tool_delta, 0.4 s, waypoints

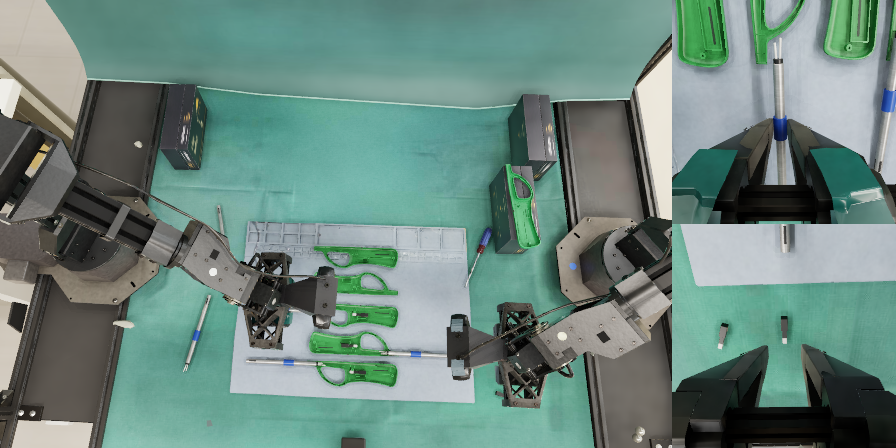R 272 836 63, 0 100 0, 6 0 100, 24. L -92 851 145, 19 98 0, -7 1 -100, 9. Camera 890, 0 94 33, 100 0 0

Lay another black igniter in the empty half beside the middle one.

R502499527499500501501 L508485512500500499491
